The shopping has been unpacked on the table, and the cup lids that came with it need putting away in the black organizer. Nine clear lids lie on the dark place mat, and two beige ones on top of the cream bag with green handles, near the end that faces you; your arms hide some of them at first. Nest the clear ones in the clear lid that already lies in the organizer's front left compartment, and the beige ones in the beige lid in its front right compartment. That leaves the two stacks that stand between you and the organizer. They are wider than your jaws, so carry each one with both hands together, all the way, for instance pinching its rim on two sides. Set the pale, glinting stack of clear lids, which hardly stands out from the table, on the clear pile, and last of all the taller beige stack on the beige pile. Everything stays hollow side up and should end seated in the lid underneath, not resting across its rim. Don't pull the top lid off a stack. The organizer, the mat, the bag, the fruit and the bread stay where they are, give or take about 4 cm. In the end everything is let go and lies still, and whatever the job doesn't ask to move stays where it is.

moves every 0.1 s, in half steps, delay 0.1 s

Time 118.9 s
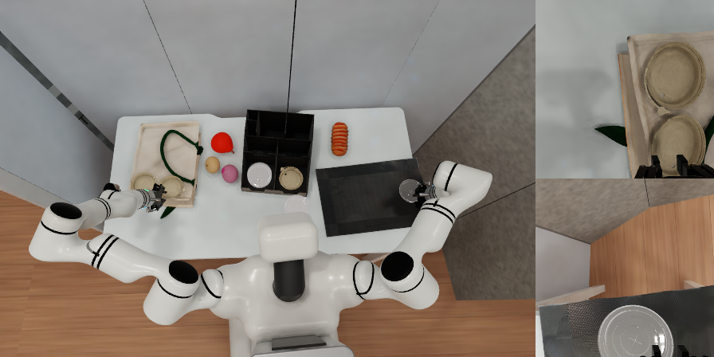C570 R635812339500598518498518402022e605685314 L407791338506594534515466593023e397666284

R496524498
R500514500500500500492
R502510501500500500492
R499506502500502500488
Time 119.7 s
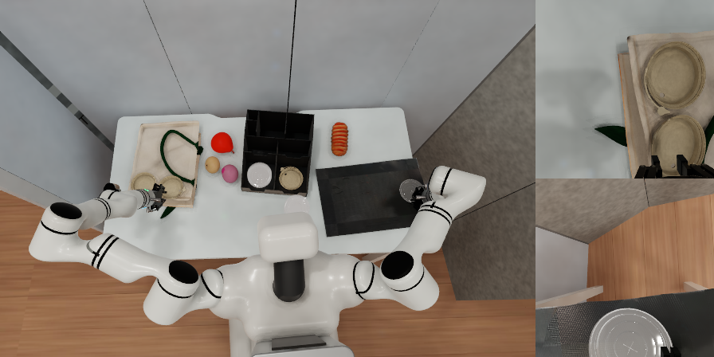C570 R635817339501598517498517402005e606689313 L407791338506594534515466593023e397666284

R499454502511500500500
R499436508515504500500
R499430508516506498497
R473446508512506498497e540432456
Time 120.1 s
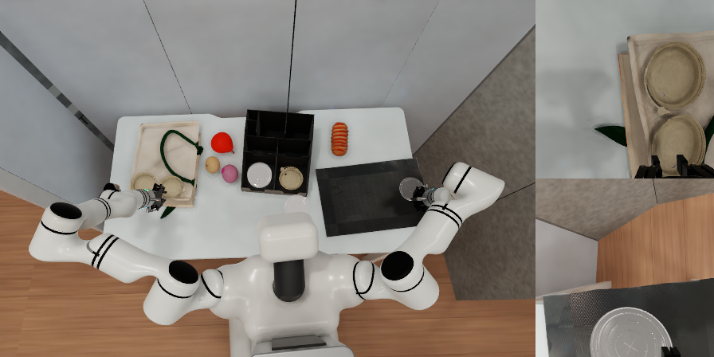C570 R631807339499597525500525403004e611678309 L407791338506594534515466593023e397666284

R459464504505506498497e539450454
R454478496
R458484491499506497497
R459488485497506497497
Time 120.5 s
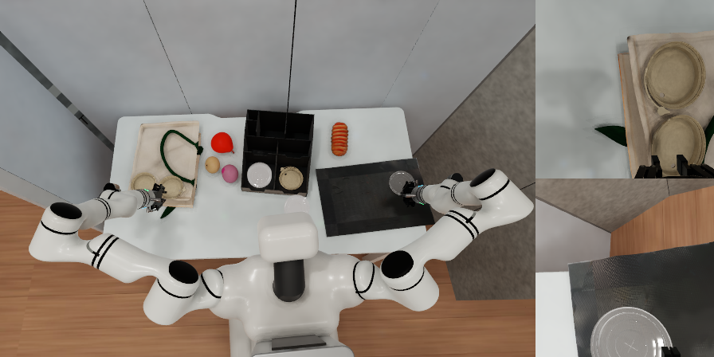C570 R618802342498596529499529404004e618671301 L407791338506594534515466593023e397666284

R469492476496504494497
R453492487
R441490497
R439492496
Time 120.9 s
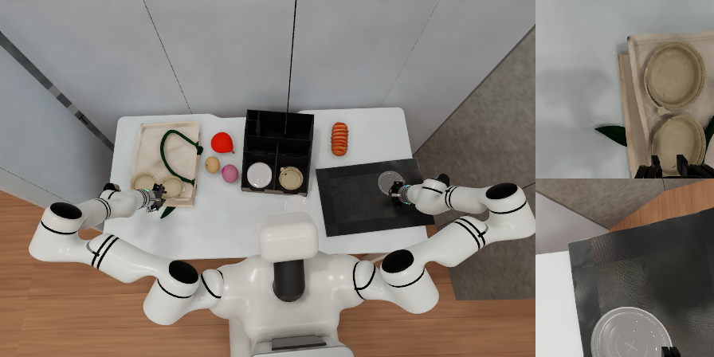C570 R608799340501596528496528404004e623673295 L407791338506594534515466593023e397666284

R433490500
R431488503
R429488503
R429488503
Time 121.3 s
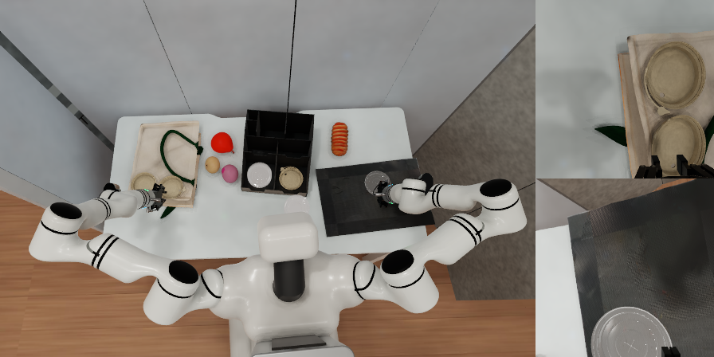C570 R595797340501596528496528404004e621676299 L407791338506594534515466593023e397666284

R429488504
R429488504
R427490504
R428490502
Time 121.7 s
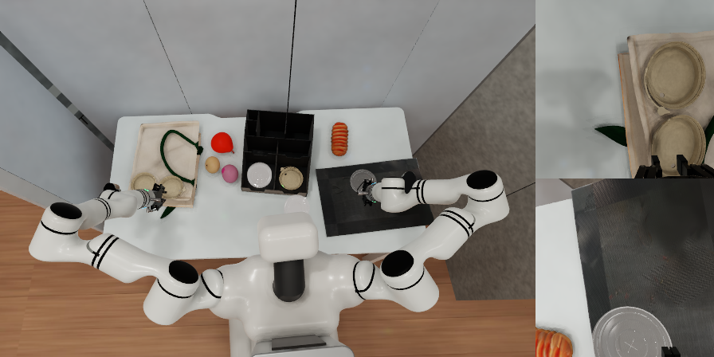C570 R581795341502596528496528404004e616679305 L407791338506594534515466593023e397666284

R426488501
R426488501
R426488501
R428488502
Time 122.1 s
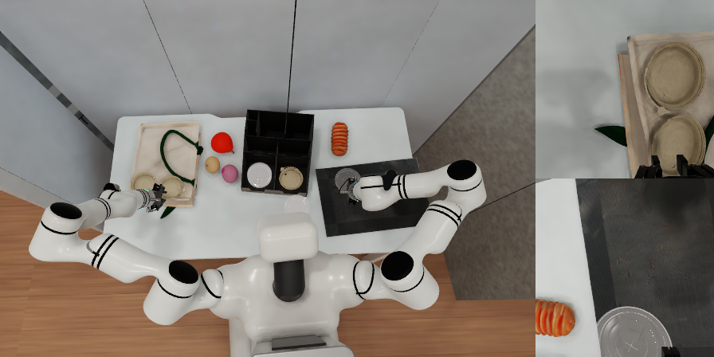C570 R567792341502596528496528404003e607682313 L407791338506594534515466593023e397666284

R428488502
R428488502
R428490502
R429490503
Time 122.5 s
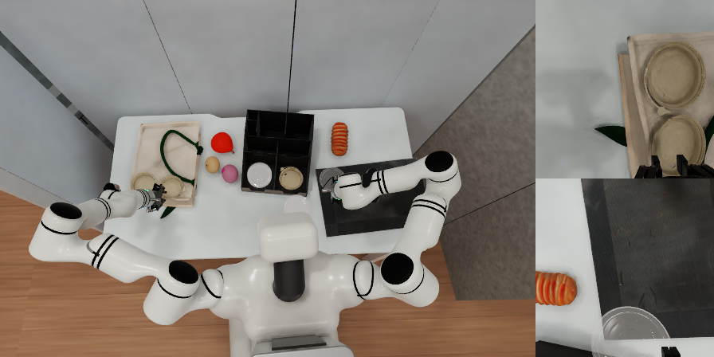C570 R553790341501596528497528404003e596683319 L407791338506594534515466593023e397666284

R428488502
R428490502
R427492504
R429492504e439516511
